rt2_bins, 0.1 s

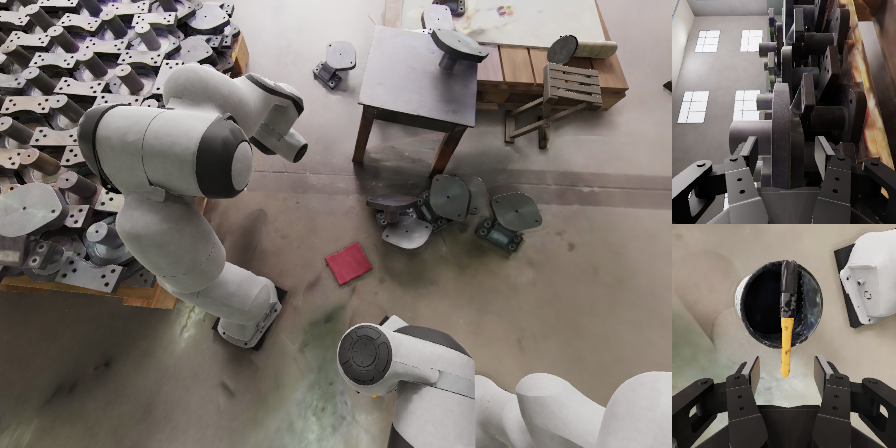R -19 -40 278, -11 -29 -95, -32 -90 31, 47. L 526 695 274, 32 95 -2, -1 -1 -100, 49. Camera 34 100 960, 31 14 -94, 40 -92 0

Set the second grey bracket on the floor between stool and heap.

0 128 128 128 128 128 128 115 127 126 128 128 129 128 108
